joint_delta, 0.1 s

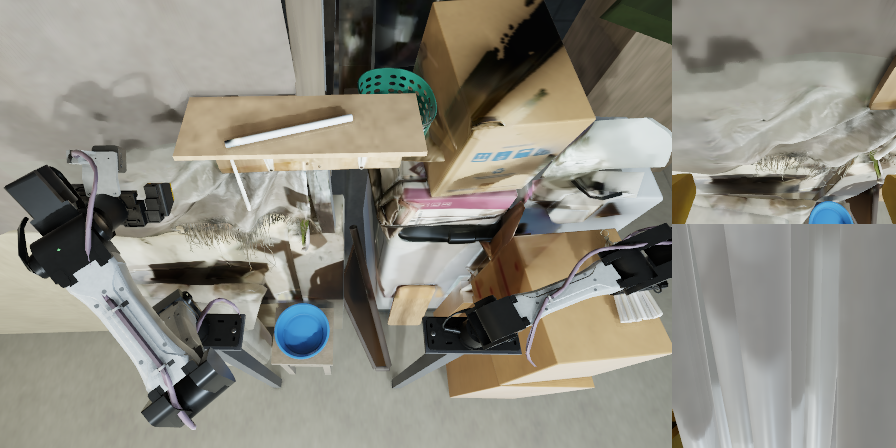R joints -70 164 122 -37 5 -77, 174 -824 416, 0 -20 -98, 12 -97 20, 70. L joints 42 40 65 -67 33 26, 190 361 877, 82 1 -57, 2 -100 1, 94. Camera -179 -14 1461, 46 1 -89, 2 -100 -1

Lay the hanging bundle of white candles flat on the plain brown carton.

R503455417512495529490
